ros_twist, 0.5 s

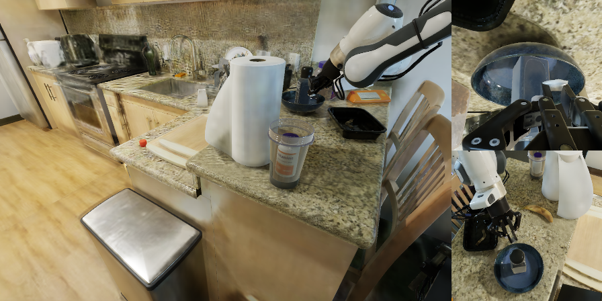R 741 -200 110, 60 -18 -78, 30 95 1, 18. Camera 261 574 377, 69 -49 -53, -59 -80 -2

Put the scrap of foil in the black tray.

twist: {linear: {x: -0.132, y: -0.104, z: -0.048}, angular: {x: 0.01, y: -0.01, z: 0.33}}
gripper: {position: 0.000}
